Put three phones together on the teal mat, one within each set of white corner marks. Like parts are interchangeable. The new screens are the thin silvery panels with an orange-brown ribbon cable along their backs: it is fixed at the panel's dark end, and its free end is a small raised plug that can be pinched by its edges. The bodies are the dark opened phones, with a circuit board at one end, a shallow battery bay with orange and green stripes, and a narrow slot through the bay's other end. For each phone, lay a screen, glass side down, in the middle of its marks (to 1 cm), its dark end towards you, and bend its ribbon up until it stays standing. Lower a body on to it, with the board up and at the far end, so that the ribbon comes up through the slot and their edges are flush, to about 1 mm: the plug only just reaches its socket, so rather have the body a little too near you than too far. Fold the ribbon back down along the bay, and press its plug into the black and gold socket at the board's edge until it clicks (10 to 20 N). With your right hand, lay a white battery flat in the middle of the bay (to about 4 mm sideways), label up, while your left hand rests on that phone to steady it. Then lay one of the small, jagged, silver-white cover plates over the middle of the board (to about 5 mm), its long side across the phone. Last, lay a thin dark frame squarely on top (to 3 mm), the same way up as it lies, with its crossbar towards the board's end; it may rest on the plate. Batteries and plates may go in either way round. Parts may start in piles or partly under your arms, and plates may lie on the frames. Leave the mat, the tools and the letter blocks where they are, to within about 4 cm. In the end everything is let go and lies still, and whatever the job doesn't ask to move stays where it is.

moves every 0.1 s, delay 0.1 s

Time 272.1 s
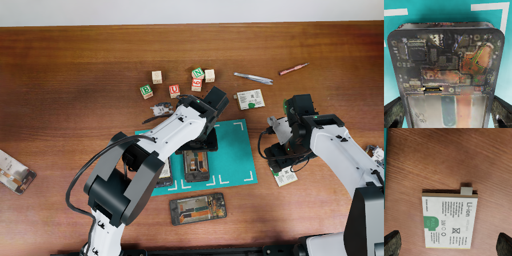C570 R571717309500600500593500536079 L509724319499600500599500510070

L499509502
L498506502
L498503501
L498501501
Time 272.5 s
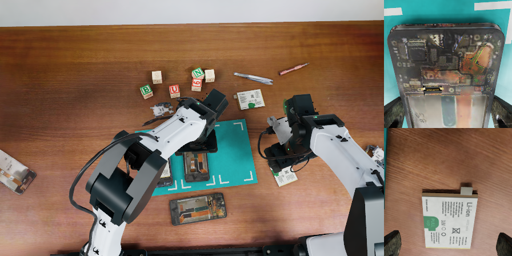C570 R571717309500600500593500536079 L509726319499600500599501510070

L499500502
L499500502
L499499502
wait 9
L502499500
L503499500
L503499500
L503499500
L503499500
L503499500
L502499500
hold
hold
L502499501
L502499501
L502499501
hold
hold
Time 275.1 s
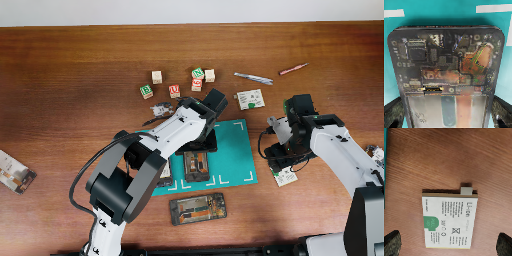C570 R571717309500600500593500536079 L509726319500600500599500511070

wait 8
L500500499
L500500498500501500500
L499501498
L499501498
L499501498
L499500498
L499501498
L499501498
L499500498
L499501498
L499501498
L499501498
hold
hold
hold
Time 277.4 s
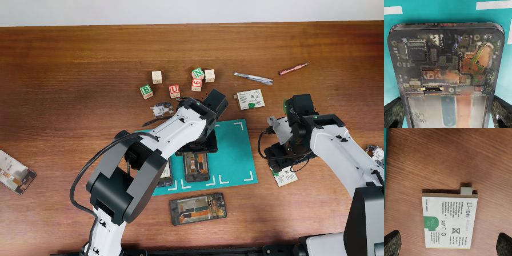C570 R571717309500600500593500536079 L509726319499600500599501511070

hold
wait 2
L500500500500500500521
L500500500500500500521
L500500500500500500512
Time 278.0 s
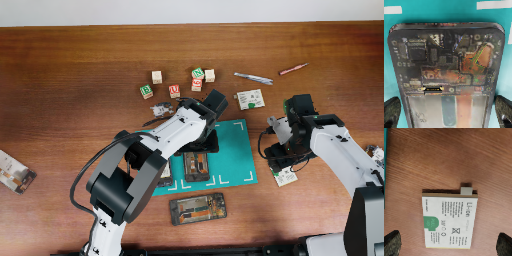C570 R571717309500600500593500536079 L509726319499600500599501511083

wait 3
L505484507503500497500
L510468514507500495500
L508451511506500496495
L505437507504500497495
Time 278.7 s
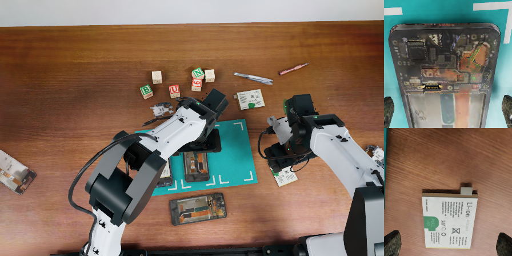C570 R571717309500600500593500536079 L510724319500600501599500511088

L500436501502500498482
L497441496502500499484
L495459486500500500474
L494473479498500501481
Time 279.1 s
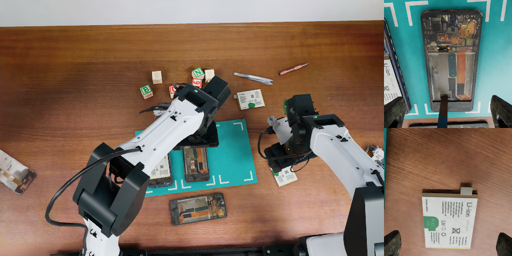C570 R571717309500600500593500536079 L508707316499600499599501511065

L498482475499499501472
L501489473500499500480
L502493471501498500472
L502494471501497500481
